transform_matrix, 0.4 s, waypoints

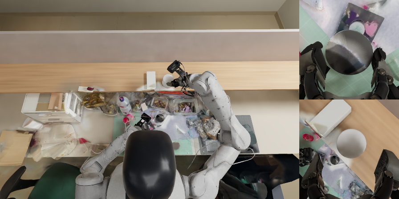R 578 -165 438, 50 51 -70, 71 -70 0, 99. L 366 19 57, 34 -26 -90, -61 -80 0, 80. Camera 66 -11 1343, 39 -1 -92, -2 -100 1
right matrix: 0.491 0.714 0.499 0.578 0.499 -0.700 0.511 -0.165 0.714 -0.002 -0.700 0.438; gripper: 0.099
left matrix: 0.718 -0.605 0.345 0.366 -0.545 -0.796 -0.262 0.019 0.433 0.000 -0.901 0.057; gripper: 0.080

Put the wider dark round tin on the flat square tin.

right matrix: 0.490 0.714 0.500 0.578 0.498 -0.700 0.512 -0.165 0.715 -0.002 -0.699 0.438; gripper: 0.100
left matrix: 0.717 -0.605 0.346 0.373 -0.545 -0.796 -0.262 0.006 0.434 0.000 -0.901 0.056; gripper: 0.062
